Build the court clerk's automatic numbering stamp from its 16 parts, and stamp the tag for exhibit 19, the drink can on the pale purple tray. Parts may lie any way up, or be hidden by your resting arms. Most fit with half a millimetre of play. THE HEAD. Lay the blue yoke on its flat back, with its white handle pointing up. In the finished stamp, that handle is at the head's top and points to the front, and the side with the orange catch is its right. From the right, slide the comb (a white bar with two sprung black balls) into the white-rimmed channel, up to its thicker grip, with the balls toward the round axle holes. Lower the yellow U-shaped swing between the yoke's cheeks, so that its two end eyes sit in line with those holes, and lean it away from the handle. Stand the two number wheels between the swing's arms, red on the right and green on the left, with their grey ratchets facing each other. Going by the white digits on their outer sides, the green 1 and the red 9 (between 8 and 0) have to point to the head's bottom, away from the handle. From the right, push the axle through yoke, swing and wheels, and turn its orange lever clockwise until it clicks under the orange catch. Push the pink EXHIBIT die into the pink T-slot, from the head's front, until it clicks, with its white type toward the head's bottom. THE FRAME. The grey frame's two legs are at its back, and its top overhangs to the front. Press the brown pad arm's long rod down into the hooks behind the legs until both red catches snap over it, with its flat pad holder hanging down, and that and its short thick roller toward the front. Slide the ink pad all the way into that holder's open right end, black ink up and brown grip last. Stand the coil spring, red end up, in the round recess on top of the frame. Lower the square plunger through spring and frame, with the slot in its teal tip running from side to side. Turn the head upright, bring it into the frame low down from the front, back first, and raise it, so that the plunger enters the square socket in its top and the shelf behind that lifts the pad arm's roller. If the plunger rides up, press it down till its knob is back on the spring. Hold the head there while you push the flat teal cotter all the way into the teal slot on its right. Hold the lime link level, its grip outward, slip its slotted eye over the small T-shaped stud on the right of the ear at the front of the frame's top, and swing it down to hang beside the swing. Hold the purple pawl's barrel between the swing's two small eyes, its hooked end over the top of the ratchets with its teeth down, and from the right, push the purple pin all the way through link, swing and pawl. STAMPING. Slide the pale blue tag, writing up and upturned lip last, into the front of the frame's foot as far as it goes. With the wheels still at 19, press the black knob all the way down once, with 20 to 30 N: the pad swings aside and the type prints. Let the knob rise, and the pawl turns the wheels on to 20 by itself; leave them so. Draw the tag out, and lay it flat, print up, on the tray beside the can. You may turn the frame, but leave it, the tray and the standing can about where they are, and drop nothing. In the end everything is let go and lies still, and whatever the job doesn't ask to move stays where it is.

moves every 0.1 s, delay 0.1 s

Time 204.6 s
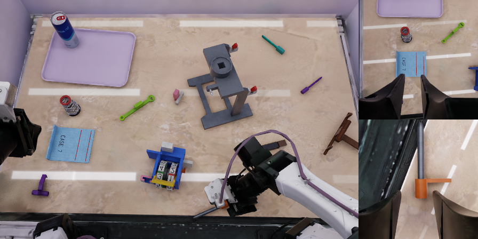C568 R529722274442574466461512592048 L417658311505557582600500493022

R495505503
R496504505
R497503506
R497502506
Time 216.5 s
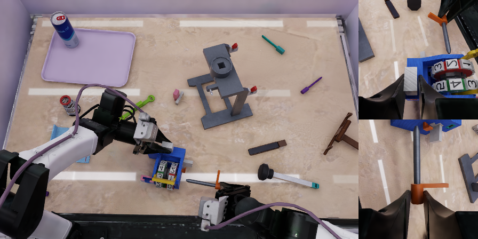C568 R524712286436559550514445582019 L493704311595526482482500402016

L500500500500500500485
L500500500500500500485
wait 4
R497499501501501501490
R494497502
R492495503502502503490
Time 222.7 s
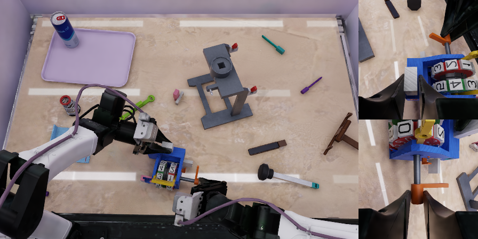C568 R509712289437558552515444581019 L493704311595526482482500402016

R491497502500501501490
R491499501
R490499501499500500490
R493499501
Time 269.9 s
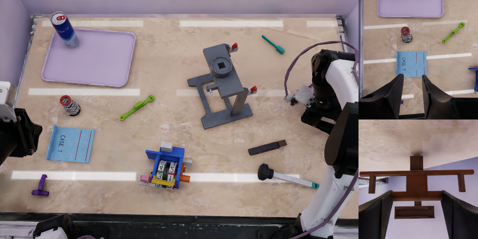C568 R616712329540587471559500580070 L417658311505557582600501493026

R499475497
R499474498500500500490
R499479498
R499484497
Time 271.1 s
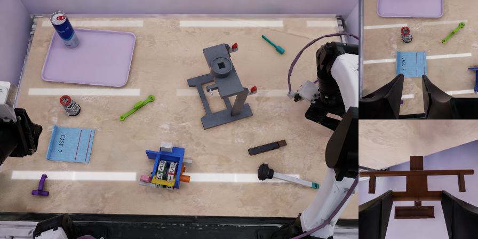C568 R616705328540587471560500580070 L417658311505557582600501493026

R500502500
R500503500
R500503500
R500503500
R500503500
R500503500
R500503500
R500502500
R500502500
R490499501505501501490 L506500501497501495500
R479496503509502503490 L513501502494503489500
R470493503514503504490 L520500503492504484500
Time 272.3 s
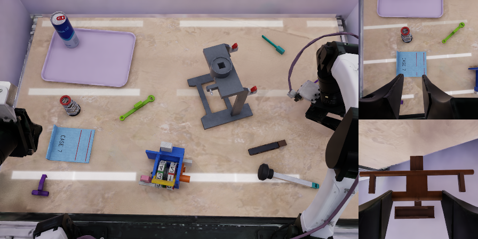C568 R615705328539587471560499580070 L417658311506558581600499493026

R463488505517503505490 L525497502491504480500
R461480505520503504490 L527491504492503478500
R462474505522504503490 L527487505492502477500
R468476504519505502490 L524484505494501480500
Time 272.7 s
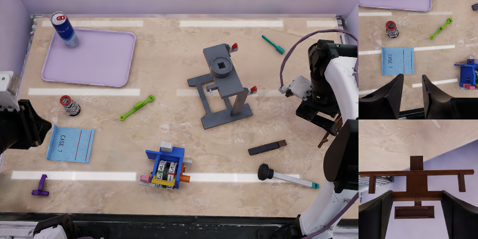C568 R605699329537592486560488579070 L422660315518565574598482492026

R467474504520505502490 L524485506493500479500
R466474505520505503490 L524486506491500478500
R468478505519504503490 L522485505492500480500
R472476507519504502490 L524484508490500478500
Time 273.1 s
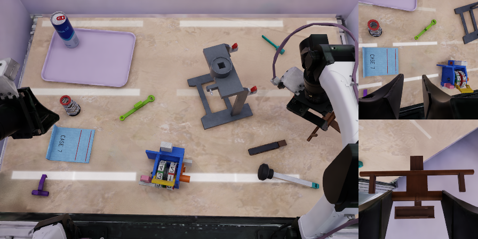C568 R596690330536593502561475575070 L426658319529567569594465495026

R477475508518504501490 L526484508488499476500
R479474510519505500490 L529481510486499473500
R480470513521505499490 L529482511484498472500
R475464514524505500490 L528482509484498474500
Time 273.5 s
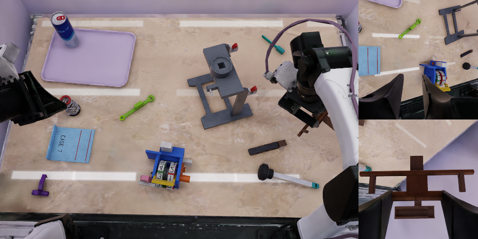C568 R589684330535593512562467571070 L431657325541568561585447502026

R470459515527505501490 L527482507484498475500
R471461514526505502490 L523482503487498479500
R469461513527505502490 L522482502486498479500
R469461513527506503490 L522482503486498480500
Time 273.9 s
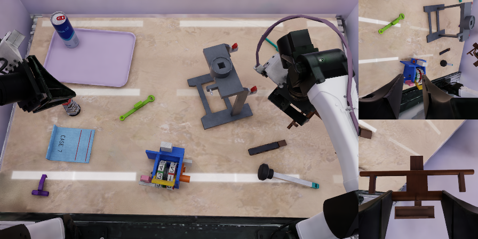C568 R580675331535589528563455564070 L436655330551567553574434512026

R471464514526506503490 L521482503487499481500
R469461515527506504490 L522483504485499481500
R468459515528506504490 L522482503484498480500
R471460515527506504490 L521482503486498481500
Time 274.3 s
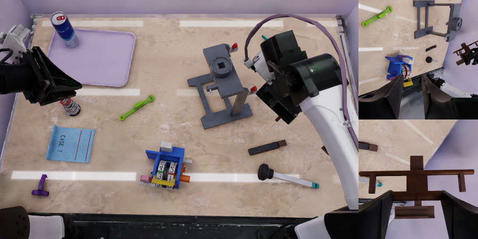C568 R571667332534584542564446555070 L441653334559566546564427523026

R467460515528506505490 L521482503484498481500
R466461517529507505490 L521481503483498481500
R468464518527507505490 L519480503485499482500
R466462518528507507490 L519482503483498482500
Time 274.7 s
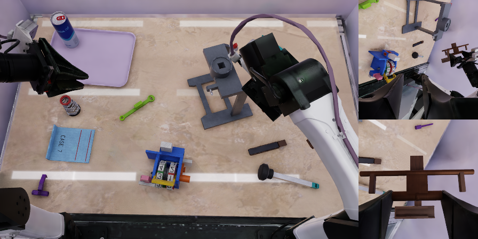C568 R560659332533576557565438545070 L445652338566563539554423534026

R465461518529507508490 L519482502482498481500
R467464518527507508490 L519481502483498483500
R461467518528507511490 L520481503482498482505
R458469518528507513490 L520480504480498481505
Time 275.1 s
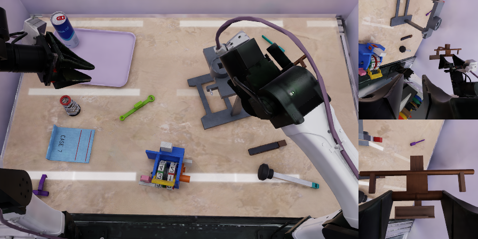C568 R552650333531565569568434532070 L449651342573561532544423546028

R463474518524507513490 L518480502482498483500
R458482517523506515490 L518480503480498482500
R455488517522506518490 L520479504477497481500
R457489515521505519490 L522476507475497479500
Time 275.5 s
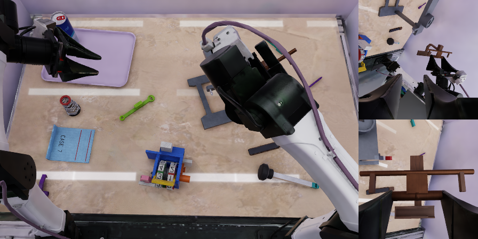C568 R542646334526556578575437520070 L453649346579556526534426559031

R460491514519504519490 L523477508472497479500
R467490513517504519490 L520480511472496480500
R470487512517504519490 L517482513473495482500
R464485511519503523490 L518491511481496488500
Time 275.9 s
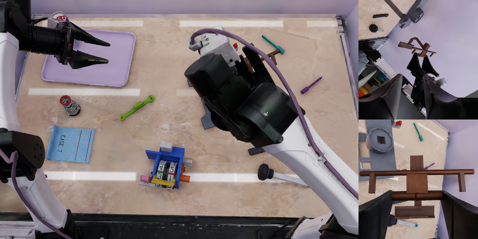C568 R533646335520551583582444515070 L458648353585550518522436574031

R458484510520503527490 L519498508489497494500
R454483510522502531490 L516496502494499496500
R452480510523503534490 L510494499496499497500
R452479510523503536490 L503491496497498497500
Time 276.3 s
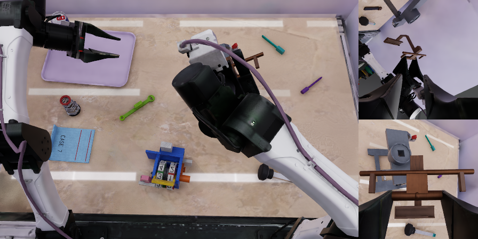C568 R523648335511545589589457511070 L463650356586549515519442579031

R452476511523503537490 L500491495497498498500
R451475510523502538490 L499491494497499498500
R452473510523502538490 L499487492
R449475510523501537490 L499487492
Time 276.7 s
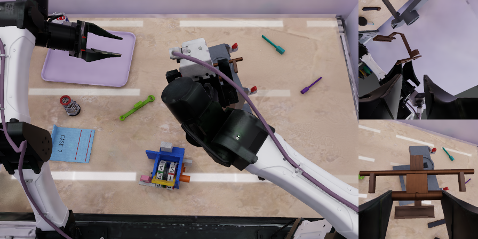C568 R511650336502535594597475507070 L463651357586549515518443580031

R448477510522501537490 L500488493
R448476509522501538490 L500489494
R448476509521500539490 L501491495
R448478508521500537490 L501491496
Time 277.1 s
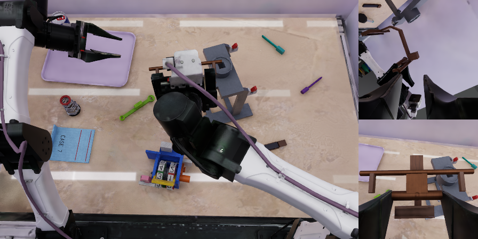C568 R499649337494520598600497507070 L463650356586549514518445581031

R448480507520499536490 L501493497
R461480505516499529490 L501495499
R466475505516499529490
R471470504515499528490
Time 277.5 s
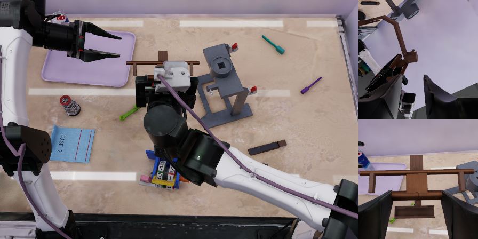C568 R488650338491507599599515508070 L463648355587548515518443581031

R472469504515499528490 L500502502
R476476501512498522490 L500502502
R478479500511497520490 L499502502
R480478500511497518490 L499503502
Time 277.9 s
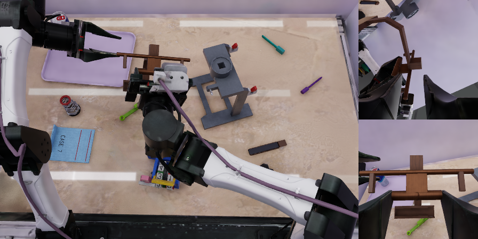C568 R483647340493497600595529508070 L463647355587547515517443580031

R480479499510496518490 L500503502
R479482499510496517490 L500504501
R479482498509496516490 L500504501
R480480498509496517490 L499504501
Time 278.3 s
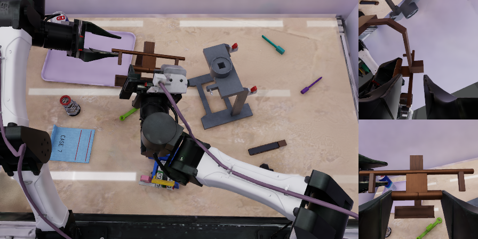C568 R480646341493492599593536509070 L463647355587547515517443580031

R481479498509496516490 L500504501
R484477498509496515490 L500504501
R487475497508496514490 L500504501
R489475497508496513490 L500503501
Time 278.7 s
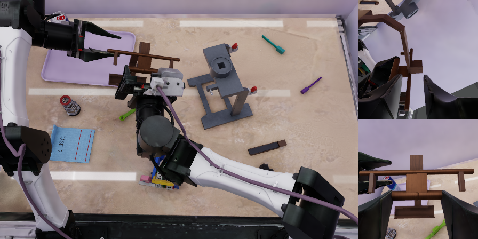C568 R478647341493490599591539510070 L463647355587547515517443580031

R489475497507496512490 L500503501
R489476497507496511490 L500503501
R489478497506496510490 L500503501
R490479497506496510490 L500503501
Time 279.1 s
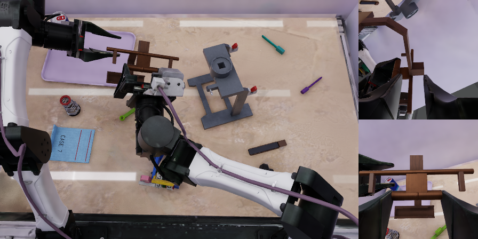C568 R477645341493488599590542511070 L463647355587547515517443580031

R493483497505497508490 L500503501
R495488498504497506490 L500502501
R497491499503498504490
R498495500502498502490
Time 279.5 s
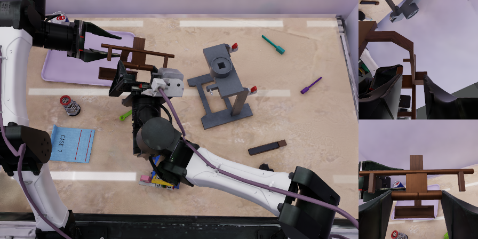C568 R476642340492484598587547515070 L463648355587547515517443580031

R499497500
hold
hold
hold
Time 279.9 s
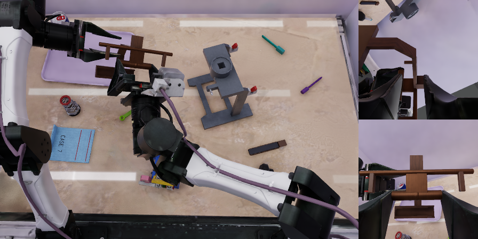C568 R475640340491483598586548517070 L463648355587547515517443580031

R501502500
R501502501
R501502501
R501502500
R501502500
hold
L503503503
L507504505500498500500
R501502500 L510505506
R501502500 L512504505
L511492500505499501500
